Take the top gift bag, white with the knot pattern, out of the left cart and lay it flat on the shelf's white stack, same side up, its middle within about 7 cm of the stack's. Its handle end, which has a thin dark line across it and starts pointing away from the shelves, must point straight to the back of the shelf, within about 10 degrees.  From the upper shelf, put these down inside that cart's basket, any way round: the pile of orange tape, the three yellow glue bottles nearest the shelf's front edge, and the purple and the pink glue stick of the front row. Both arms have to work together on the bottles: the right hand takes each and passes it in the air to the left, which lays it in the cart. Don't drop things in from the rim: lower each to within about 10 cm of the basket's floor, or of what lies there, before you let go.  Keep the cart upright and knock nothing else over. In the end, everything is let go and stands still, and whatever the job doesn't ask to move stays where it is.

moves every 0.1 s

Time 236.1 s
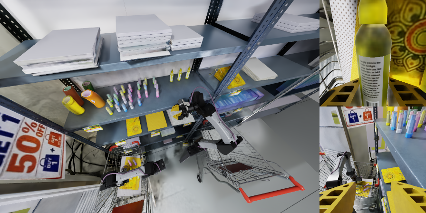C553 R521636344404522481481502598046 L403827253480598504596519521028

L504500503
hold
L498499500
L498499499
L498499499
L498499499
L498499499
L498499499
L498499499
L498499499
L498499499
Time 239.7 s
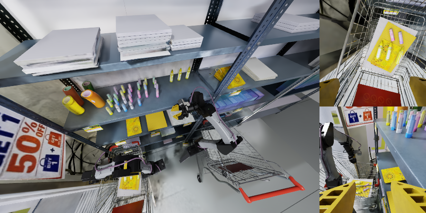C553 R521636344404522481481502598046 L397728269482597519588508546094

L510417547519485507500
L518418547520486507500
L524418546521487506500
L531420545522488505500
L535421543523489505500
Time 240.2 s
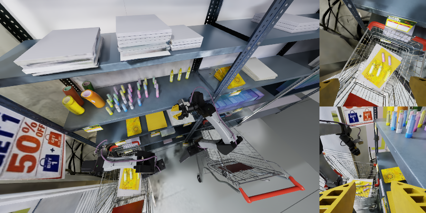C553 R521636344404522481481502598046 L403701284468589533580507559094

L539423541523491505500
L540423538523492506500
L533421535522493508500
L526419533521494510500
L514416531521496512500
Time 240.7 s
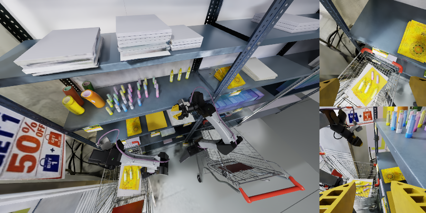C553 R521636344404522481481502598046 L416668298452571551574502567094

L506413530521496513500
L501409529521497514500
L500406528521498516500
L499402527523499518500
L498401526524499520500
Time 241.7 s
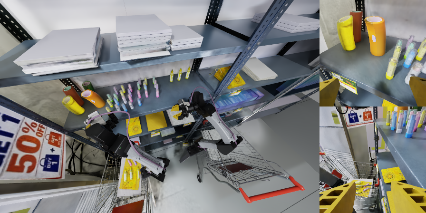C553 R521636344404522481481502598046 L414614326439517577577491563094

L457486550523500504500
L459492545520499503500
L464492539517499503500
L475485527514498505500
L483482518512498506500
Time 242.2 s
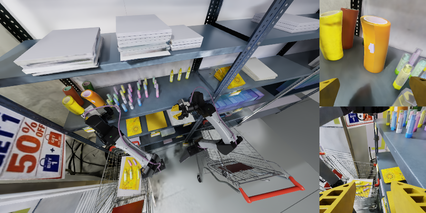C553 R521636344404522481481502598046 L401621342442510581578478559094

L491481509509498506500
L495482504507498506500
L497484502505498506500
L497486502504498505500
L497488502504498504500
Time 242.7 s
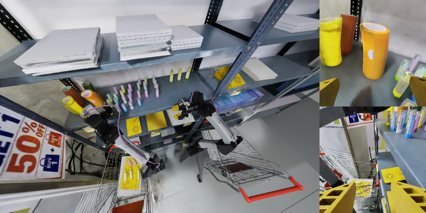C553 R521636344404522481481502598046 L399619344442505581578477558094

L498489502503498504500
L498490501503498503500
L498493500502498503500
L498495500
L499498500
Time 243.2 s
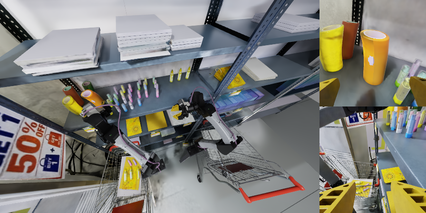C553 R521636344404522481481502598046 L398616345440500580578478559094

hold
hold
hold
L496501504499499499500
L492502508
L483498521499499498500
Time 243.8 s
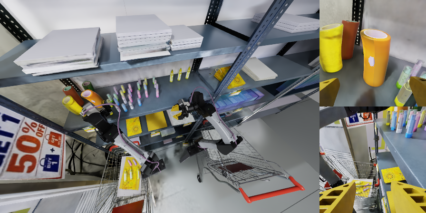C553 R521636344404522481481502598046 L397617347439501579577478559094

L478493530
L476489536
L476492536499500499500
L477496531
L479499527
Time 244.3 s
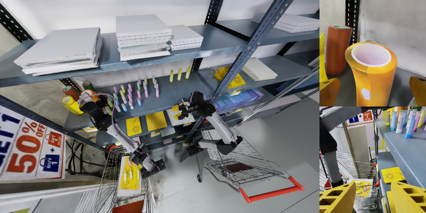C553 R521636344404522481481502598046 L386614363440500580578478558094

L482501523
L484500522
L488498516499500499500
L491499511
L496502504498500499460
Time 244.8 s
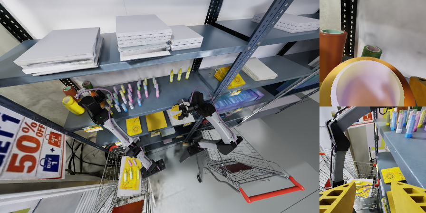C553 R521636344404522481481502598046 L380612371440499580578478558085

L499502501498500499460
L501504499498500499460
L502503499498500499460
L502503500498500499460
L502503500498500499460
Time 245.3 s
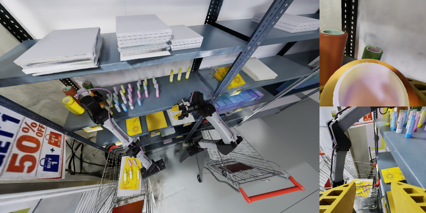C553 R521636344404522481481502598046 L379612371440499580578478559065

L502503499
L502503499
L502503500
L502503500
L502503499
L501503499
L501503499
L501503499
L501503499
L501503499
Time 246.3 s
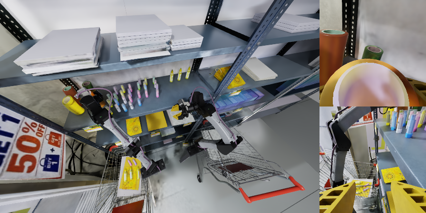C553 R521636344404522481481502598046 L380612371439500579577478559065

L500503500
L500503500
L499503501
L499503501
L500498500501501500490
L500493499503501501490
L502487496505502503490
L504480492506502504490
L509477483507503505490
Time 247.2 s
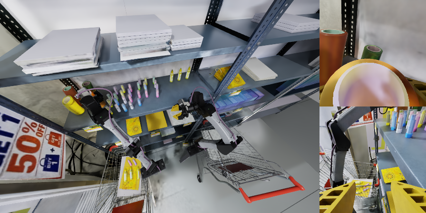C553 R521636344404522481481502598046 L381612371440500580578478559065

L514473474508504505490
L518473458506502505490
L519472447505501505490
L521476439502498505490
L523479435499496506490
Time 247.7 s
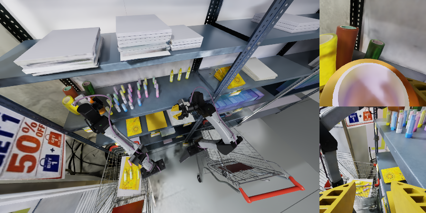C553 R521636344404522481481502598046 L386612354440504580578478559065

L527486432495494506490
L528492430492493506490
L528497429489492506490
L526503428487490506490
L522512431487488504490
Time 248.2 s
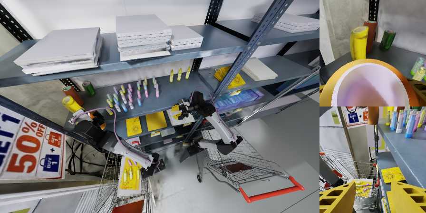C553 R521636344404522481481502598046 L398613324431514571570488570065

L518520433486487502490
L515527441488486500490
L516524448490486502490
L519532459491487501490
L517538463492486500490
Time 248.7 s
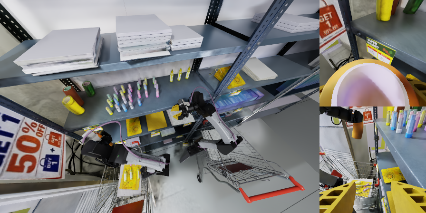C553 R521636344404522481481502598046 L406634302425537555557493582065

L515542467492486499490
L512544467492486499490
L507540468492486501490
L502537468492487503490
L486533465493486505490
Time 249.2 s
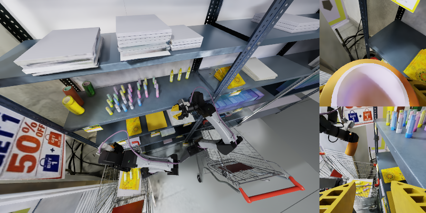C553 R521636344404522481481502598046 L418666290428559537543495590065

L473531462493486506490
L456530456493485506490
L444528451493484506490
L441529446493484506490
L443532442493484507490
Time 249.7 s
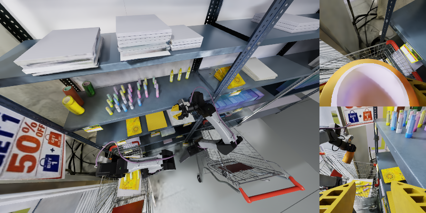C553 R521636344404522481481502598046 L410693273436574520526496597065

L452538439493485506490
L459537438493485507490
L467539437493485506490
L473542436492485505490
L480544436492485505490
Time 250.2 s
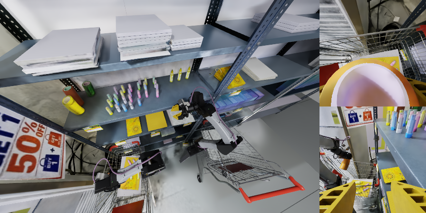C553 R521636344404522481481502598046 L407721253446584507507496600065

L485546436492485505490
L488551440492485505490
L488555444492486504490
L487561450492487503490
L485565453493487502490
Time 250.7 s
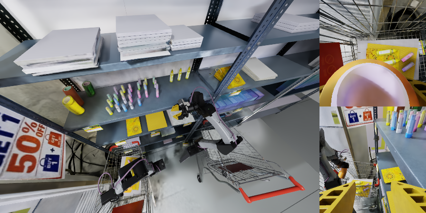C553 R521636344404522481481502598046 L414751239460592501492495600065

L486569456493488501490
L486571457493488500490
L483568456493488501490
L478565455492488502490
L477557458492489504490
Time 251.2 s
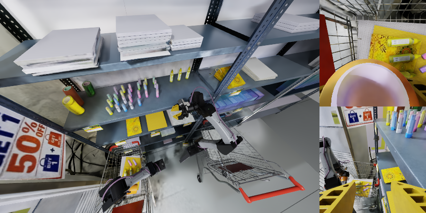C553 R521636344404522481481502598046 L418782233474597501483495598065

L480552465493491505490
L485540473494492505490
L488533479495493505490
L489521483495494505490
L489514484495494506490
